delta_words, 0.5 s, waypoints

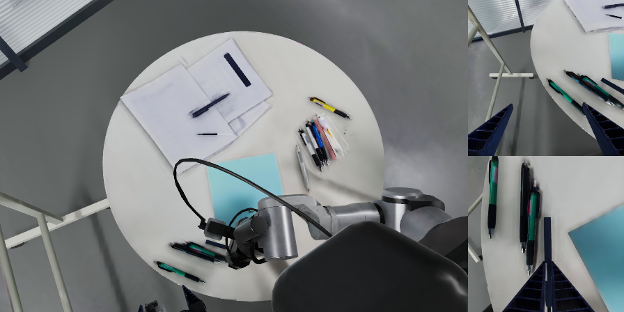R -9 1085 93, -40 92 -5, 28 17 94, 9. L -164 1007 -28, -34 61 72, 91 1 42, 103. Camera 1108, 0 95 30, 100 0 0

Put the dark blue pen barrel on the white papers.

R left 38 up 47 away 100 tipaway 7 ccw 2 tipright 1 close 9
